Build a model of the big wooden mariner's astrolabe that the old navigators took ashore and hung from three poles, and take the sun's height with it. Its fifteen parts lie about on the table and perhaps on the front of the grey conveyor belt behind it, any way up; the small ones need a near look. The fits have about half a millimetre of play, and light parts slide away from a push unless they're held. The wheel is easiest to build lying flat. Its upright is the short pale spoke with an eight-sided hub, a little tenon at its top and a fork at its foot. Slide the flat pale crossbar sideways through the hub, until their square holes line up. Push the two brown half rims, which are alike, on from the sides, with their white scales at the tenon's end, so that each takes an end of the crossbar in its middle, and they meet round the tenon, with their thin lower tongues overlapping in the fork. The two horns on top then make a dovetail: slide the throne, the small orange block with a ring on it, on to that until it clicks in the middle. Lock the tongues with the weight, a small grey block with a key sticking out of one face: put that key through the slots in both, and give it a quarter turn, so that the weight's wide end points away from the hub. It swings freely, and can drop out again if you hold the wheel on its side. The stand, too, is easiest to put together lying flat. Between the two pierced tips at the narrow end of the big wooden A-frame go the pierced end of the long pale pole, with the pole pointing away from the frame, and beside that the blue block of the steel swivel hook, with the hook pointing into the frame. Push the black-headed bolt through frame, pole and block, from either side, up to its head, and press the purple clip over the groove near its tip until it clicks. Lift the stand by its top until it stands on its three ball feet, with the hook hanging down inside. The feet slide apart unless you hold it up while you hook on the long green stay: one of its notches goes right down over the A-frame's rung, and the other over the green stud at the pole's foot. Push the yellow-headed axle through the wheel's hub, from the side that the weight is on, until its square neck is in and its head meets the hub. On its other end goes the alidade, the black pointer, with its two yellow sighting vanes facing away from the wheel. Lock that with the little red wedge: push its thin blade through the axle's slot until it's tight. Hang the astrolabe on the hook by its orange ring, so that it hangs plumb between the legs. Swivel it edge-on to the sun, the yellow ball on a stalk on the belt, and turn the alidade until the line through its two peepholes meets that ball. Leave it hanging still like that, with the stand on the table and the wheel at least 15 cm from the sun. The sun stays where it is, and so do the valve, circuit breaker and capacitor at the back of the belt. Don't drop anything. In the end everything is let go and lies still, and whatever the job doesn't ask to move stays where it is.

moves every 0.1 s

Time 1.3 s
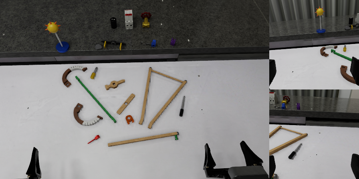C561 R568640283497518598600498504100 L418629277495508600599509504100

R498496501498499501460
R497493501495498503460
R492483505489497506460
R488474509484496509476
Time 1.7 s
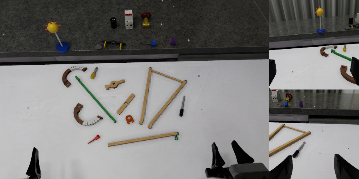C561 R567637283493525597600502506048 L418629277495508600599509504100

R485470517481496509489
R483471522479496510500
R480476528478497510500
R479481532478498509500
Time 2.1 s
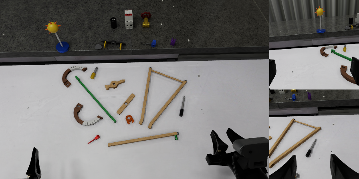C561 R561627290485545588599513510042 L418629277495508600599509504100

R484488525483500507500
R485493526484501504500
R483496529483501503500
R483497529484501503500
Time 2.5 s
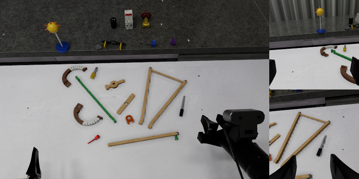C561 R554624299482559578598520508042 L418629277495508600599509504100

R482500530485502502500
R480505531484503501500
R478506532483503501500
R487505521488503500500
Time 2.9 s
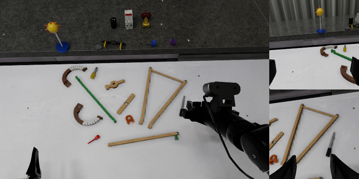C561 R546626311481573566597523502042 L418629277495508600599509504100

R487506518490502499500
R483510520489503498500
R480513525487503498500
R487509517490503498500
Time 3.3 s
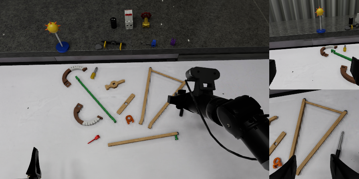C561 R538630319483580557597522498042 L418629277495508600599509504100

R488511515491503497500
R485514515490504497500
R482517518489504496500
R489511511491504496500
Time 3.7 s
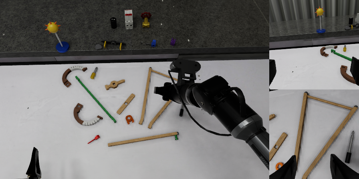C561 R531638326486586548598520493042 L418629277495508600599509504100

R490512508492504496500
R489514509492504495500
R485518511491504495500
R492510506493503495500
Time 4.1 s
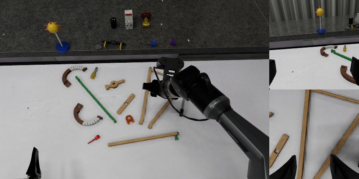C561 R523646331489591540598516489042 L418629277495508600599509504100

R492511503493504495500
R491513503493504494500
R490516504492505493500
R495509501494504494500
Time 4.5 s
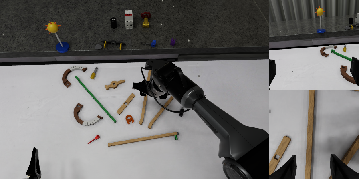C561 R516656335494594533598512485042 L418629277495508600599509504100

R499505498495504494500
R501500497496503494500
R503498497497503494500
R504496496497503494500
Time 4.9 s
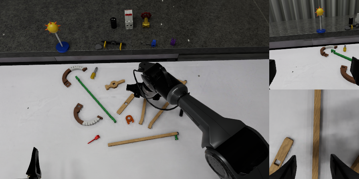C561 R512663336497596529598508483042 L418629277495508600599509504100

R506493495497503495500
R507490495498503495500
R509486494499502495500
R509484494499502495500
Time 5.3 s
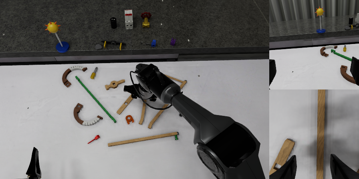C561 R510667337499596527598506482042 L418629277495508600599509504100

R510484494499502495500
R510486494499502495500
R510486494498502495500
R511484494499502496500
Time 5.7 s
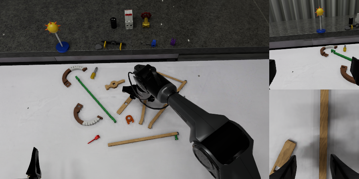C561 R509669337500597526598505481042 L418629277495508600599509504100

R512480493499502496500
R513478493500502496500
R513478493500502496500
R512478493500502496500
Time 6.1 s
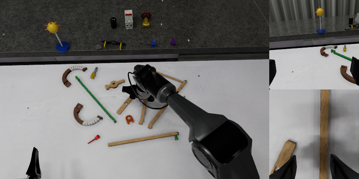C561 R509669337501597525598504481042 L418629277495508600599509504100

R513478493500501496500
R511480494500501497500
R508485495
R505492497
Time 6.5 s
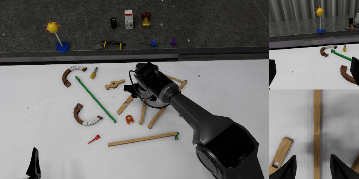C561 R512664336503597526598502480042 L418629277495508600599509504100

R503498498
R502500499
hold
hold
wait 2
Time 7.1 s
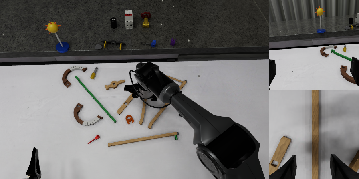C561 R512664335504597525598502480042 L418629277495508600599509504100

R501507502500500500485
R502513504500501500485
R503520506500501499493
R504525508
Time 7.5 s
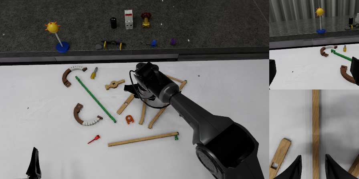C561 R512666336504596526598502479028 L418629277495508600599509504100

R505527507
R504523506
R503519505
R502517504
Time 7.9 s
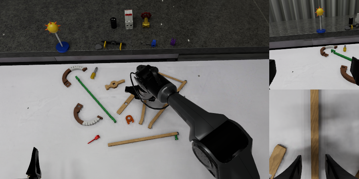C561 R513671338505596526598501479028 L418629277495508600599509504100

R503516504
R503517503
R503515503
R502514503
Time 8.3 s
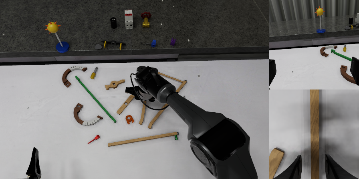C561 R513674339505596526598501479028 L418629277495508600599509504100

R502513502
R503511502
R502509502
R503508501
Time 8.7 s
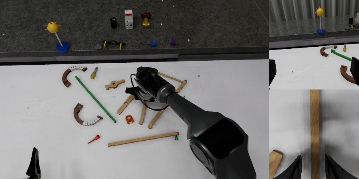C561 R513675339505596526598501479028 L418629277495508600599509504100

R502508501
R502507501
R502507501
R502506500499501500472
R502504500500500500472
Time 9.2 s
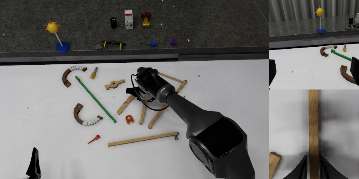C561 R513676339505597526598501479012 L418629277495508600599509504100

R501502500500500500488
R500502500500500500490
R500501500500500500490
R501501500500500500490
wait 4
R500495500
R500488500500499500490
R501487499500493500490
R503486498500487499490
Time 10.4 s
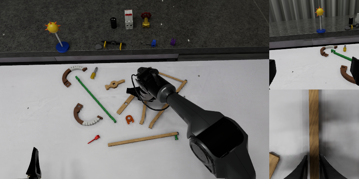C561 R514676339505597525598500482012 L418629277495508600599509504100

R503487497501481499490
R499488497501479500490
R496492499501483502490
R495495500501489502490
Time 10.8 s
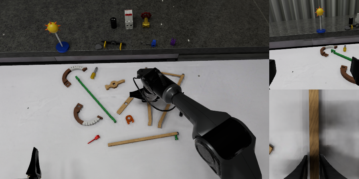C561 R516676339501597525600499500012 L418629277495508600599509504100

R495497500501493502490
R494497499501495502490
R494499498500496502490
R495501498500497501490
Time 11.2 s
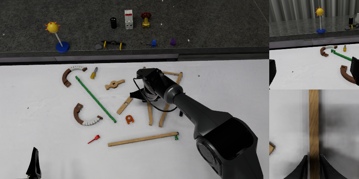C561 R516676339499596526600500504012 L418629277495508600599509504100

R496501498
R496501498
R496500498
R496500498
R496500498
R496500498
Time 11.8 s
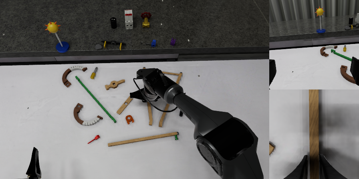C561 R516676339499596527600500505012 L418629277495508600599509504100

R496500498
R497500498
R498500498
R498500498
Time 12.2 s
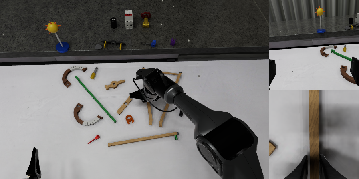C561 R515676339498596527600501506012 L418629277495508600599509504100

R499500498
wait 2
R500500499500500500514
R500500499500500500511
R500500499500500500507
R499497503
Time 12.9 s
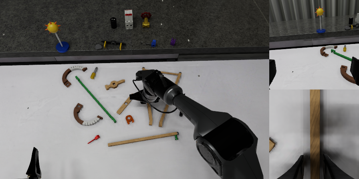C561 R515677338498597526600500507022 L418629277495508600599509504100

R499497503
R499497503
R499490500
R499483498
R499471494
R499461491
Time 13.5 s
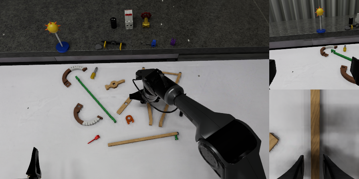C561 R515673337498597526600500506022 L418629277495508600599509504100

R496463487500495500500
R493470484499490500500
R489483481498483499500
R487492479497479498500
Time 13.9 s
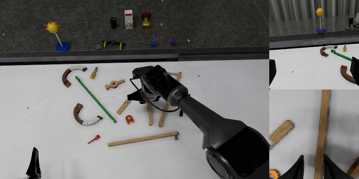C561 R512664332495597525598500519022 L418629277495508600599509504100

R487498477496476498500
R488501475496476498500
R488501475496476498500
R488501475497476499500
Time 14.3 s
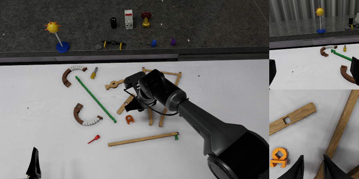C561 R508664325491598519589499545022 L418629277495508600599509504100

R487501475497476499518
R487501475497476500518
R487500476498476500509
R488501476498476501500
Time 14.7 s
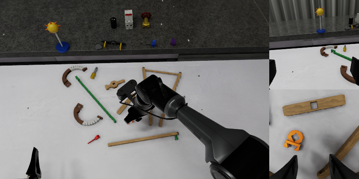C561 R504664317487598514573500568039 L418629277495508600599509504100

R487501476498476501500
R487501476498476501500
R488501475499476502500
R488501475499476502500
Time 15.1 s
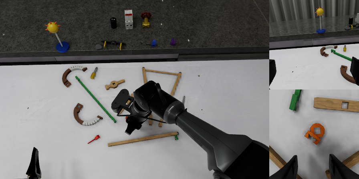C561 R501664310483598509551501586039 L418629277495508600599509504100

R489502475499476502500
R488502476499476502500
R489502475499476502500
R489502475498476503500
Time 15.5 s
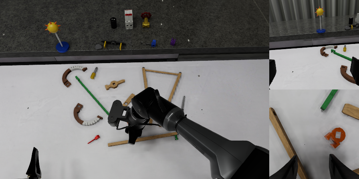C561 R497664303480598504525501597039 L418629277495508600599509504100

R492502481498484502500
R493502483498486502500
R494502483498487502500
R494502483498487502500
